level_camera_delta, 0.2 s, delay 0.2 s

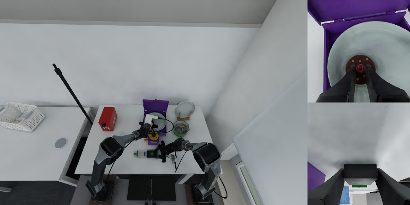R 36 914 316, -64 77 0, 0 1 -100, 46. L -13 862 547, 16 66 73, 98 0 -21, 14. Camera 934, 1 75 66, 100 -2 0

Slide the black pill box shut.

R500500500500500500496 L500495496500500500501
